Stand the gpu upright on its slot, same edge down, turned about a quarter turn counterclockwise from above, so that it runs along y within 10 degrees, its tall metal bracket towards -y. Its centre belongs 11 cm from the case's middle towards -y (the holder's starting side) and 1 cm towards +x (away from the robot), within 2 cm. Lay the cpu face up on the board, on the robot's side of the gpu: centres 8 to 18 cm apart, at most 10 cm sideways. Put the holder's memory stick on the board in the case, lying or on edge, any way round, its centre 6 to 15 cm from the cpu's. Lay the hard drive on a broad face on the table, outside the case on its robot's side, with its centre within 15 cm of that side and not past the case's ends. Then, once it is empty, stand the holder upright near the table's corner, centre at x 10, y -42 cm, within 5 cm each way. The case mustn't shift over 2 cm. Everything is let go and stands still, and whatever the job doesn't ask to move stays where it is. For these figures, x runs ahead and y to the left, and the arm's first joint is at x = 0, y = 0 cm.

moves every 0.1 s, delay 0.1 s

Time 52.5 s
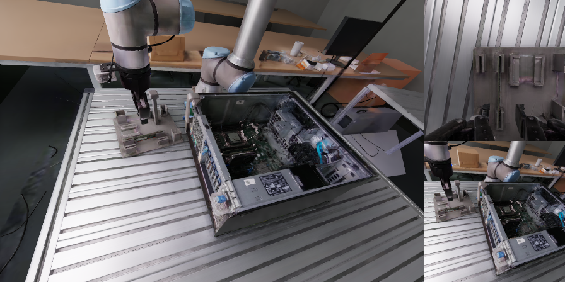C548 R461598352500600500452500588034

hold
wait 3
R499510499
R499521499
R498534498500500500492
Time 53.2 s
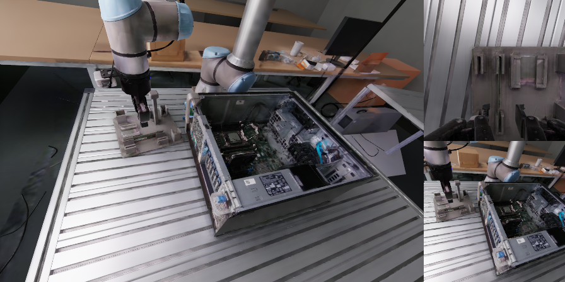C548 R461601352500600500452500588034

R498539499500500500492
R499536499500500500491
R500531499
R500519499
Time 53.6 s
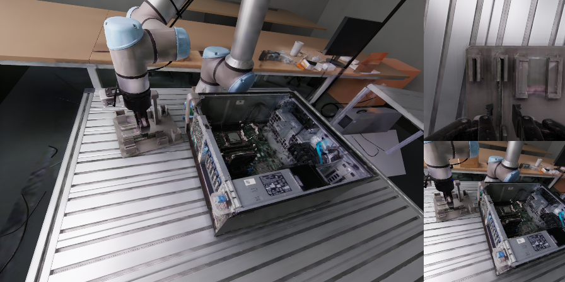C548 R460614352500600500452500588025

R500513500
R500504500500500500476
R501503500500500500476
R500500500500500500478
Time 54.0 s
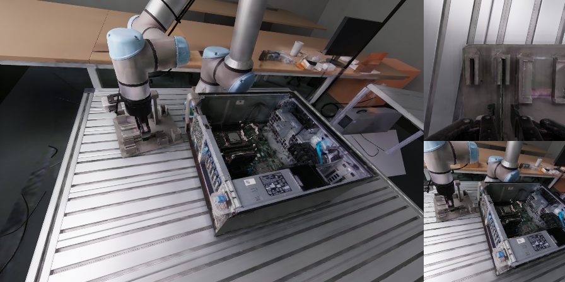C548 R460618352500600500452500588014

hold
hold
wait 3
R500484499
R500468499
